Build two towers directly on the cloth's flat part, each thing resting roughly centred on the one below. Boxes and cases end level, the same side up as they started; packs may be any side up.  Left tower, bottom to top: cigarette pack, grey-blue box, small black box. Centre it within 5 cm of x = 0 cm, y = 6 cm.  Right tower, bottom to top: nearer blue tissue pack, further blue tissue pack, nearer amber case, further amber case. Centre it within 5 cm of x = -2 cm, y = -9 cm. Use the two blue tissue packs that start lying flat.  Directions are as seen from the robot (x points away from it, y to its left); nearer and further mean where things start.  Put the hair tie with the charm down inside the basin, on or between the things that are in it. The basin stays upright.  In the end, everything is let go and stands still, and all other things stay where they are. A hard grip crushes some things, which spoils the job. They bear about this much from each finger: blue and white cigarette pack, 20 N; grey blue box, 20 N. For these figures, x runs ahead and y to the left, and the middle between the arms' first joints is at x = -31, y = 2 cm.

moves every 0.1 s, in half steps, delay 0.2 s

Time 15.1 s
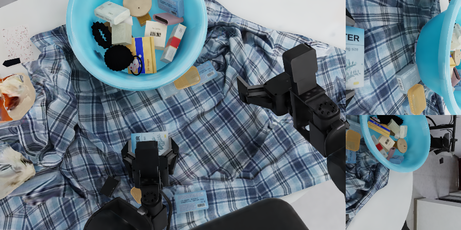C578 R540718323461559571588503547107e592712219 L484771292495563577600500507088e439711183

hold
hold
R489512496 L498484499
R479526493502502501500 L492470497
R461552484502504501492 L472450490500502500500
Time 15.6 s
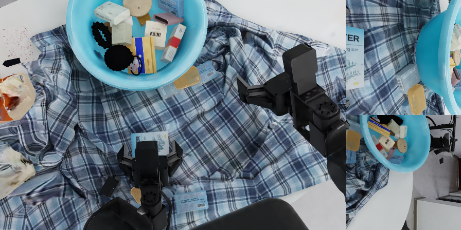C578 R539718323461558571588503547107e592711218 L484770292495563577600500507106e438710182

R446570478500506500492e526482469 L454442481500506500500
R428588470500506500484e525484477 L429432472497520501500
R424598470504506499488 L417430464495534502500
R415604465502506501489 L403428463496540505500
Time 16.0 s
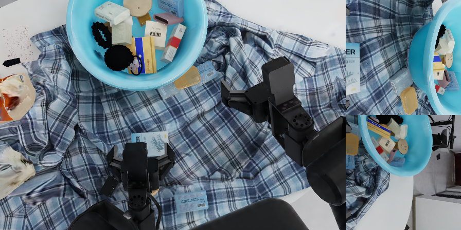C578 R532727322465555575591501542099e593709213 L478761289499564577600499502106e429704180

R416604468502506501495 L404432459494544504500
R426586480502506501500e486514527 L402434460494542506500
R439574491502504501500e493516542 L403436461494540506500e408302520
R459548509 L419446465494532504500e434300548
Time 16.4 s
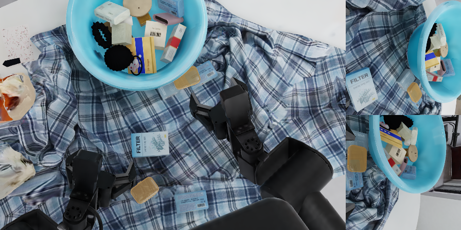C578 R517746317469553579593500536087e591709211 L461748280521567571596499473106e404678178

R472536513 L432456469494526504500
R486514514e508508537 L448472473496514505500
R494504506e523504538 L460480481499504504500e499406544
R499498504 L481492487e501454526
